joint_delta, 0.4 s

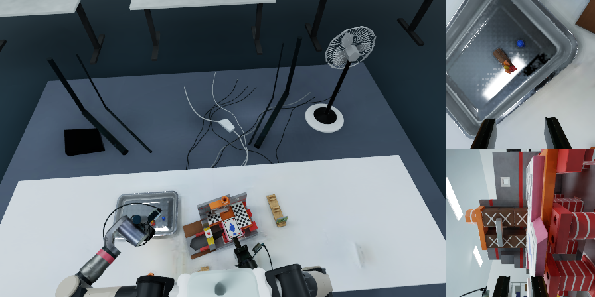R joints -26 -40 82 -99 93 72 121, 266 -81 121, 95 32 0, 0 0 -100, 18. L joints -16 76 -7 -123 54 71 93, 346 344 169, 35 0 -94, -66 -71 -25, 46. Camera -96 -14 1426, 57 -3 -82, -8 -100 -2

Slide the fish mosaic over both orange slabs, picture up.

R488505492505488489500499 L500500500500500500500501
